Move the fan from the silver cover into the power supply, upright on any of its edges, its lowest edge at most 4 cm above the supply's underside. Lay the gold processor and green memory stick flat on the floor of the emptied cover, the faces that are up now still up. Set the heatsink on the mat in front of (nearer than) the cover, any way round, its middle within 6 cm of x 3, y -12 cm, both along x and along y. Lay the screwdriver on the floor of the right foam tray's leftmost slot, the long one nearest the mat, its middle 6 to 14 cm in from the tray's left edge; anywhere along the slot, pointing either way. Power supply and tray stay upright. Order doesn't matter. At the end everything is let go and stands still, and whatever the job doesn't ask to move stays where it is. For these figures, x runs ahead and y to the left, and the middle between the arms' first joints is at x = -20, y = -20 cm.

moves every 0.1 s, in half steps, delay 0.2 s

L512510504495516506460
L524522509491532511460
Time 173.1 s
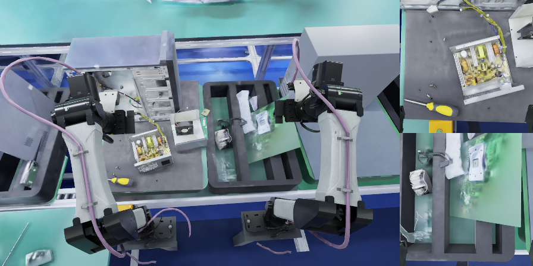C560 R571647354496588547600503504090 L434648345498589545600499507090

L545542518483556517472
L555558524477572522491
L562566529474582526495
L562566529473586527500
L561562526475586528500
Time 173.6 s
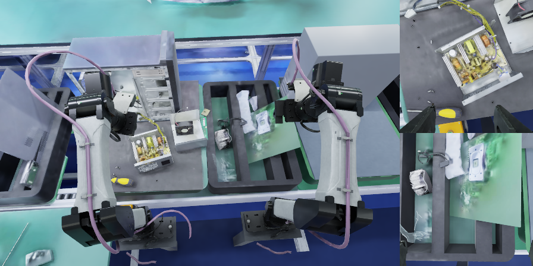C560 R571647354496588547600503504090 L442654348503593538598505480042

L560562525475588528500
L560558525476588527500
L560554525476590527500
L557550528476590527500
L553548527476590527500
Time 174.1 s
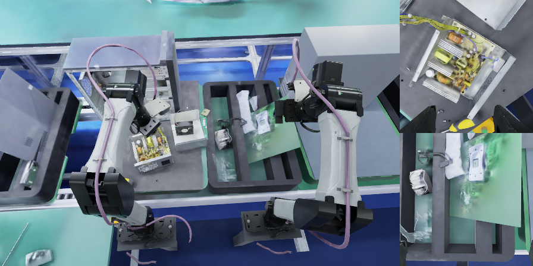C560 R571647354496588547600503504090 L457668353504598518571509430042

L549548534474586526500
L548548539476584524500
L548556552477566520500
L549564557480550515500
L543566568484530510500
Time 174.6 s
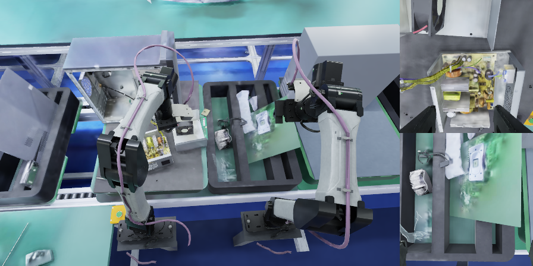C560 R571647354496588547600503504090 L470680363496600505524506403042

L537564576488518508500
L524546563492508504500
L513534544492504504500
L503516512492504504500
L498504496492504504500
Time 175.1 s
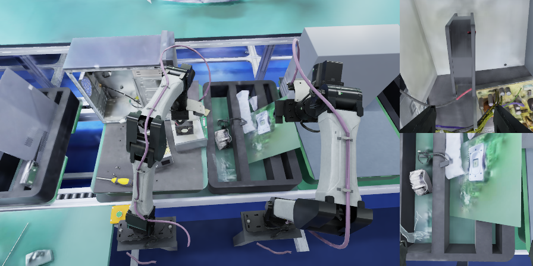C560 R571647354496588547600503504090 L479692381493600502508503400042

L495502483489504504500
L495502483489502504500
L495502483489502504500
L495506483489502504500
L495508483490502502500
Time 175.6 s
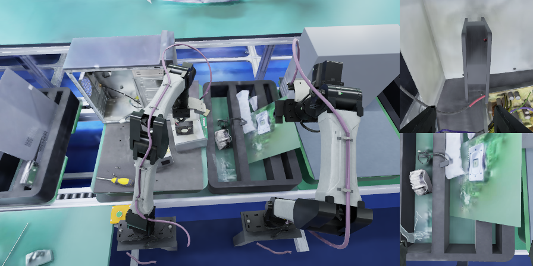C560 R571647354496588547600503504090 L480693383493600503507503400042

L497508488493502502500
L498504493
L500502497
hold
hold
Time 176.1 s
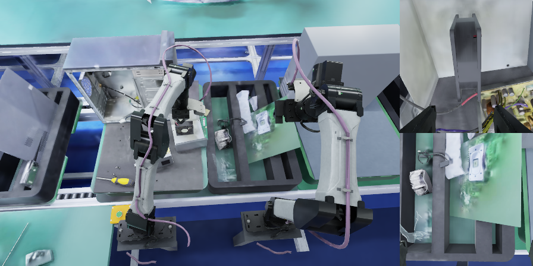C560 R571647354496588547600503504090 L479693381492600499506500400042

hold
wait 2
L503520505503496497500
L507542508505492494500
L505554507505490494500
L504546511507490495500
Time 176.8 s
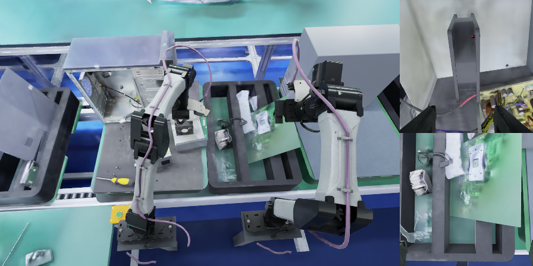C560 R571647354496588547600503504090 L479695381491600498506498400042

L506530518511492493500
L508528519511492493500
L505532509507494495500
L505530504505494497500
L503520505504494495500
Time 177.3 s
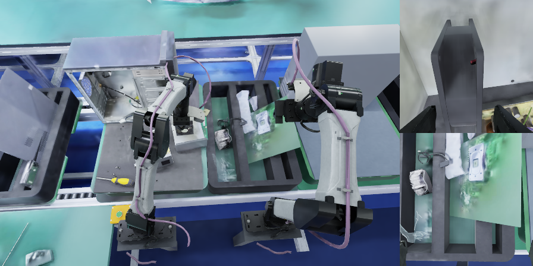C560 R571647354496588547600503504090 L479705380491600497508497400042

L503508505504494495500
L504500508507494495495
L503500505504494495495
L503500505504494495492
L503496505504494495492
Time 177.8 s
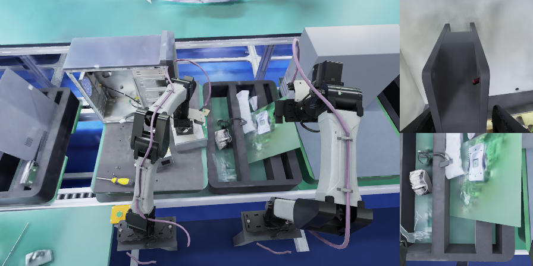C560 R571647354496588547600503504090 L479709380491600497508498400039

L505496504504494495492
L504496501503496497492
L503494500501498498492
L502492501501500498492
L502492501501500498492
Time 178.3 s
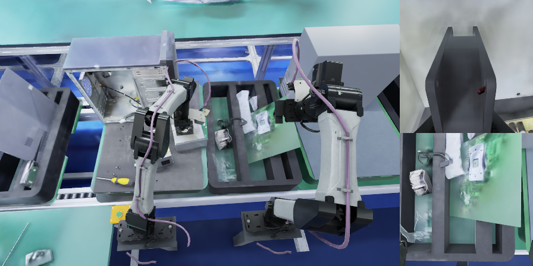C560 R571647354496588547600503504090 L479710380492600498510499401025

L502492501501500498495
L503492500501500498506
L502492501
L502492501
L502492501
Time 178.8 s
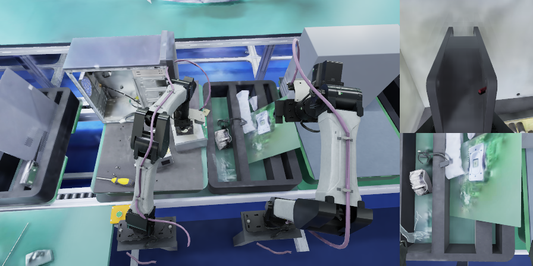C560 R571647354496588547600503504090 L479710380492600498510499401025

L503494500
L502494501
L499494502
L496494502
L497496500
L499496502
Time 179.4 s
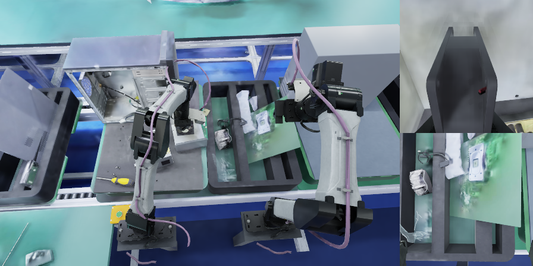C560 R571647354496588547600503504090 L480709380493600498510498401025

hold
hold
hold
L494478488495500503500
L492454475491500505500
L491420473491500505500
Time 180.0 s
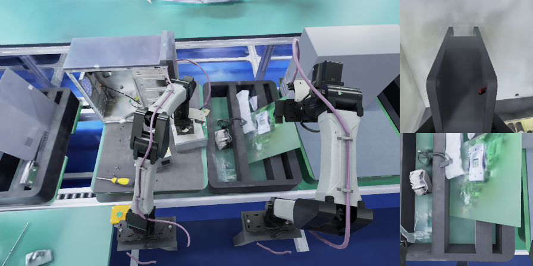C560 R571647354496588547600503504090 L480709380494600498510499401025

L493396474492500504500
L497384488500500503500
L501384498506500499500
L493406467504500501500
L487428433502500501500
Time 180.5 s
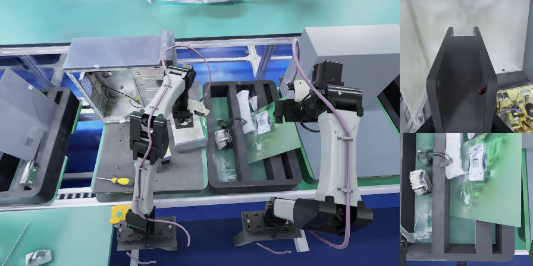C560 R571647354496588547600503504090 L480691381494600500511500401025

L448466392492494504500
L418486378492488504500
L393502391495480503500
L375508413500474503500
L378512438507474501500
